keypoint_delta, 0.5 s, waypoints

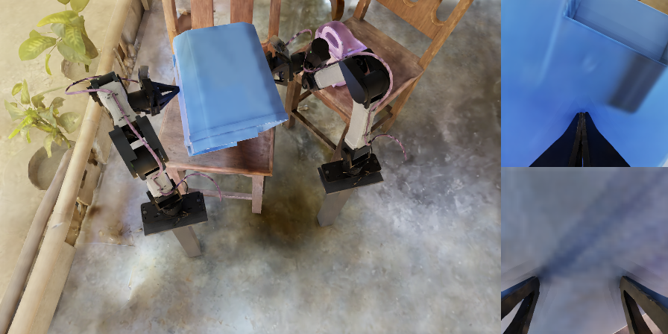R 33 892 780, -92 -6 -38, -37 38 85, 78. L -220 859 686, 87 14 48, 17 -98 -2, 0. Camera 1166, 0 89 45, 100 0 0

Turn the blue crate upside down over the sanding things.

R479470496503538488501438512 L503486519508483485504477503
